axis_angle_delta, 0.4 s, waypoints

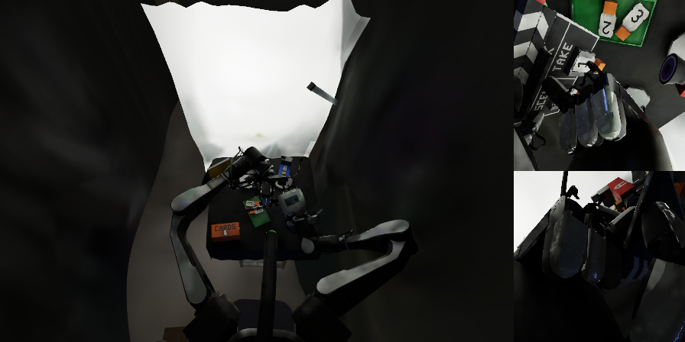R 387 -81 165, 40 47 -79, -80 -23 -55, 3, tips 34 84 62, 34 56 67, 21 72 4, 37 72 -9, 51 70 -22. L 381 -12 182, -76 -46 -46, 61 -24 -76, 26, tips 27 -99 81, 26 -46 83, 14 -73 20, 29 -74 7, 44 -78 -6. Camera -118 18 1182, 54 2 -84, 1 -100 -1

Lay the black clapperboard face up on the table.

right position: 0.0 0.0 0.0; rotation: 1.00 -0.03 0.06 0.1; gripper: 0.0; thumb: 0.0 0.1 0.0; index: 0.0 0.0 0.0; middle: 0.0 0.0 0.0
left position: -0.2 0.0 -0.1; rotation: 0.50 0.57 -0.66 0.6; gripper: 0.0; thumb: 0.1 1.1 -0.3; index: -0.1 -0.9 -0.3
